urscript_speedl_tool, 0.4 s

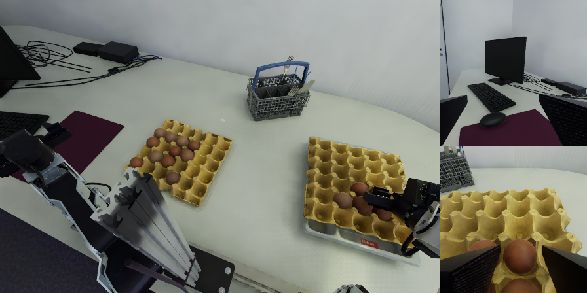R 446 510 242, 24 64 73, 95 0 -31, 50. L -514 402 353, -76 2 65, 65 -2 76, 88. Camera 627, 0 79 62, 100 0 0

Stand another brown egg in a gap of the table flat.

speedl(in_tool([-0.006, 0.001, 0.006, 0.00, 0.00, 0.00]), a=5) # right
rq_move(111) # right
speedl(in_tool([0.000, 0.000, 0.000, 0.00, 0.00, 0.00]), a=5) # left
rq_move(0) # left
